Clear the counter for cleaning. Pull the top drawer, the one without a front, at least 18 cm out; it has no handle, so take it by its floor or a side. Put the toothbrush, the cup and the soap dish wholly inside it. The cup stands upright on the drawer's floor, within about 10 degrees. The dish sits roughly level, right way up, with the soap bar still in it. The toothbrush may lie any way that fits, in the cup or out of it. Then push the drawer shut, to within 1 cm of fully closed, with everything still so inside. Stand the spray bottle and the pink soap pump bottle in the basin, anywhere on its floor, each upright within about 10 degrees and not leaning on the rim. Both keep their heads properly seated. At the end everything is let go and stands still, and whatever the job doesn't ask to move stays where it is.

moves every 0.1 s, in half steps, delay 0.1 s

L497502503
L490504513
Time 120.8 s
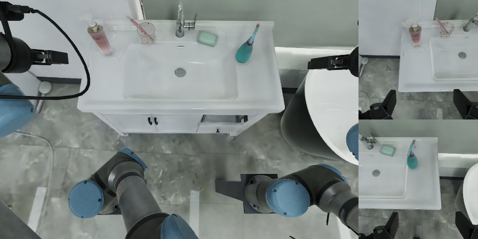C573 R605622330499588547600500503087 L412619331500587550600500500088

L481510527503498501500
L472516544
L465522557504496505500
L458528571504496505500
L455534581507496506500
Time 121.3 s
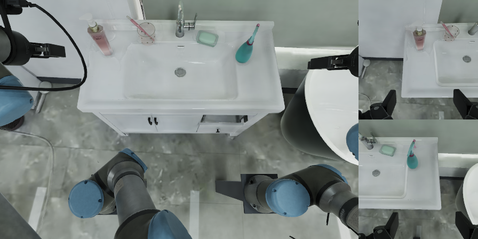C573 R605622330499588547600500503087 L407622340498586551600502501088

L453544591508496503500
L456552598510494503500
L461560605510494503500
L468566608510494504500
L475572607512494504500
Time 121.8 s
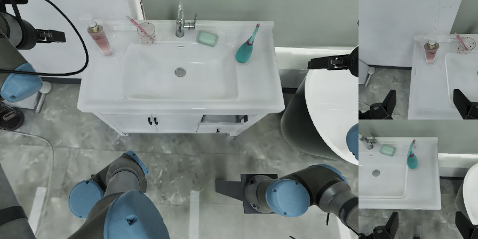C573 R605622330499588547600500503087 L397632361493582557600505506088

L483578606514494503500
L490584603513494501500
L501588597513494501500
L508590589513494501500
L516590582515494500500
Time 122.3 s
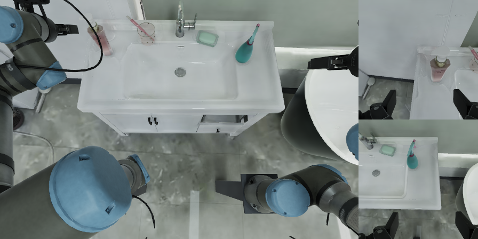C573 R605622330499588547600500503087 L394650384489575565599506511088

L524588575514494498500
L528586564514494498500
L533582554514496498500
L534576542514496498500
L535568533512496497500
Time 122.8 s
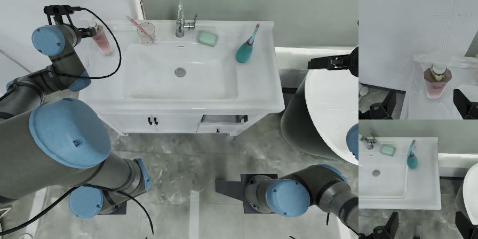C573 R605622330499588547600500503087 L400669400486567573599504516088

L534560525510496498500
L530552520509498496500
L525542514507498497500
L519530510506498498500
L513518505
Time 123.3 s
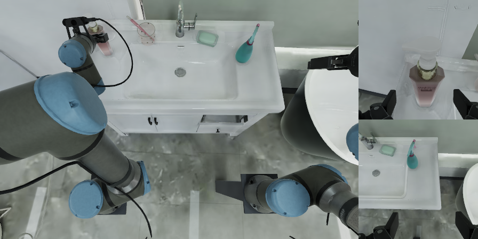C573 R605622330499588547600500503087 L406681405486561578598500518088

L507510501
L502504499
hold
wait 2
L499508509
L497514519500502500500
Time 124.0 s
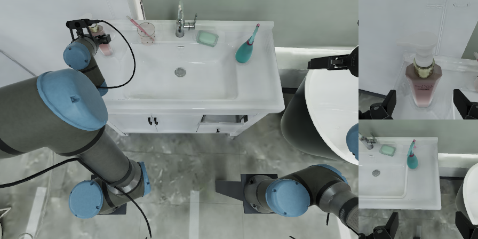C573 R605622330499588547600500503087 L407682405485561578598500519088

L496518528
L496516528500504500500
L496518528
L497518525
L495518526
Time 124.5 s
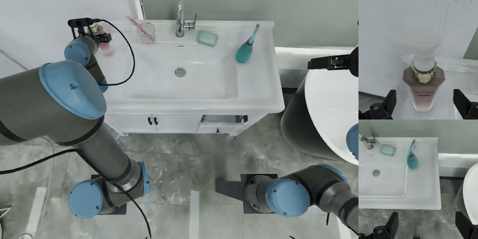C573 R605622330499588547600500503087 L407686410487561578599500517088

L497518525
L495518526
L497518525
L495518526
L498518527
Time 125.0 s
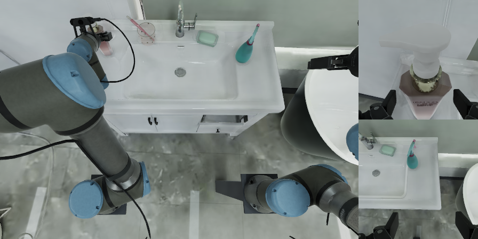C573 R605622330499588547600500503087 L406691416487561578599500517088

L498514520
L499510518
L498506512
L499506509
L500504504
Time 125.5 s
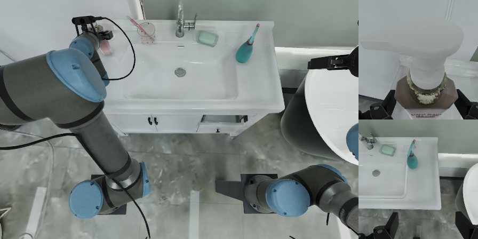C573 R605622330499588547600500503087 L405693420487561578599500517088

L500502504
L500500504502500499460
L501500502500500500460
L501500502500500500460
L500500500500500500460
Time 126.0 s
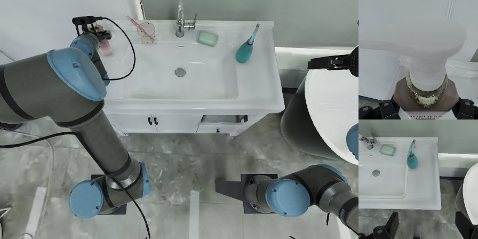C573 R605622330499588547600500503087 L405694420487561578599500517071

L500500500500500500460
L500500500500500500460
L500500500500500500460
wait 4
L507468497500504500490
L517438495500506500490
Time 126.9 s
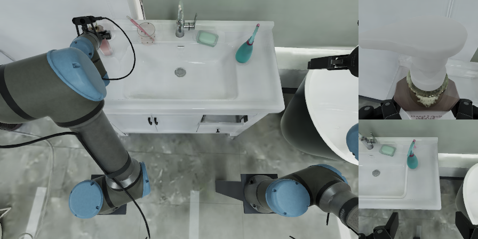C573 R605622330499588547600500503087 L405694420487561578599500516070

L547416487500518500490
L572420481500526500490
L590424476502532499490
L590426476502532499490
L557452486503520501490
